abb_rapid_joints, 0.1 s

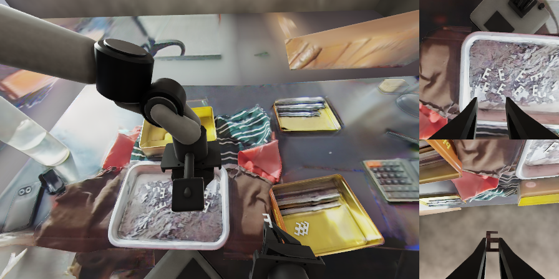R joints -77 53 -117 -117 -107 17 -22, 393 -51 207, 62 51 -59, -61 79 5, 12. L joints -70 66 -80 -121 -1 -3 -68, 349 110 250, -22 -21 -95, -71 71 0, 29. Torso joints 720. Base. Camera 280 -4 590, 42 41 -81, 67 -74 -3
T_ROB_R: MoveAbsJ [-77.0,53.5,-117.2,-116.5,-107.2,16.5,-21.6], vmax, fine, tool0;
T_ROB_R: g_MoveTo 12.4;
T_ROB_L: MoveAbsJ [-69.7,65.9,-79.9,-121.3,-1.2,-3.0,-68.3], vmax, fine, tool0;
T_ROB_L: g_MoveTo 28.6;
Set_torso [720.0];
Set_base [0.0,0.0,0.0];

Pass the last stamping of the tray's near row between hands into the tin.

T_ROB_R: MoveAbsJ [-76.4,54.2,-113.2,-114.4,-103.0,11.3,-19.5], vmax, fine, tool0;
T_ROB_R: g_MoveTo 0.0;
T_ROB_L: MoveAbsJ [-69.8,66.4,-79.3,-120.5,-1.0,-4.0,-68.7], vmax, fine, tool0;
T_ROB_L: g_MoveTo 28.9;
Set_base [-0.1,0.1,0.0];
